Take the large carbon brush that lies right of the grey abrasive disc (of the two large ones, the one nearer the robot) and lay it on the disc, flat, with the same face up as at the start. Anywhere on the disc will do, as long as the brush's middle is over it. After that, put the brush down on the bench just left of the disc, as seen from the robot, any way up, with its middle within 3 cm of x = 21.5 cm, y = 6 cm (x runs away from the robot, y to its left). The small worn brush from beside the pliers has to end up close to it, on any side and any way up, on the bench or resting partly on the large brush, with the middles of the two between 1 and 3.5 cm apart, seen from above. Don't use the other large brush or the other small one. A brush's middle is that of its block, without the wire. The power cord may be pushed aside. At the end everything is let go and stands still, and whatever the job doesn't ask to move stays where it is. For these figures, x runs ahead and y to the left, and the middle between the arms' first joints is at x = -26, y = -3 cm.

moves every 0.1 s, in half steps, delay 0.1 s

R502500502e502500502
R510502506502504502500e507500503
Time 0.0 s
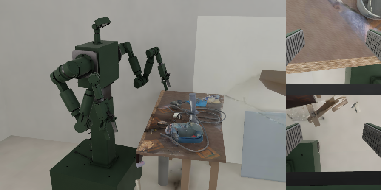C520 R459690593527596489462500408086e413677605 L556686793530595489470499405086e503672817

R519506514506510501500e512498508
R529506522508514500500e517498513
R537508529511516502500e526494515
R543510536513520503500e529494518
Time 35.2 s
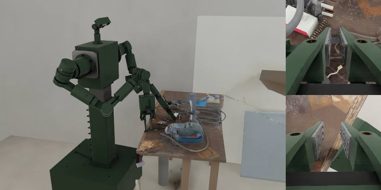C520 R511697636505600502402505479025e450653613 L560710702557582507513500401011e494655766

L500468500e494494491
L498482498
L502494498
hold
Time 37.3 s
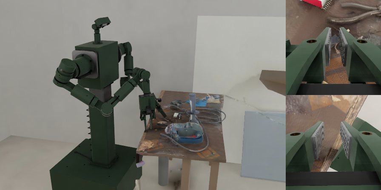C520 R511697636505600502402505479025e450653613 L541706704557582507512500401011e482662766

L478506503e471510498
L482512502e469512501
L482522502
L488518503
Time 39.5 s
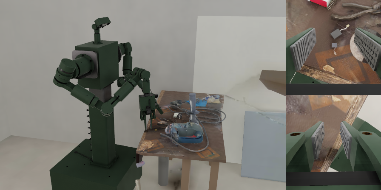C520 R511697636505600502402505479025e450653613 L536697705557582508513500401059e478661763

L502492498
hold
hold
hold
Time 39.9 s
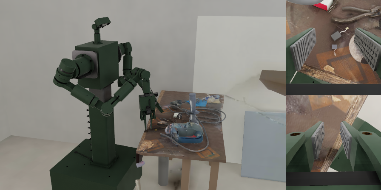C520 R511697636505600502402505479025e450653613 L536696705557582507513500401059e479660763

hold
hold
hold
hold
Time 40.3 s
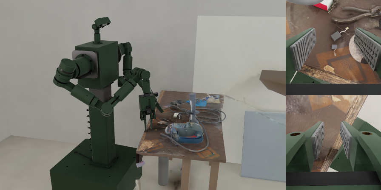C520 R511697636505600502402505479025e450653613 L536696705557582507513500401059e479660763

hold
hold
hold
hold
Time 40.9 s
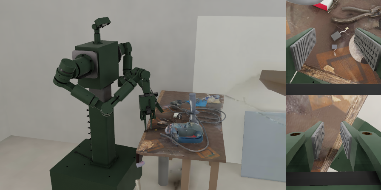C520 R511697636505600502402505479025e450653613 L536695705557582507513500401059e479660763

done
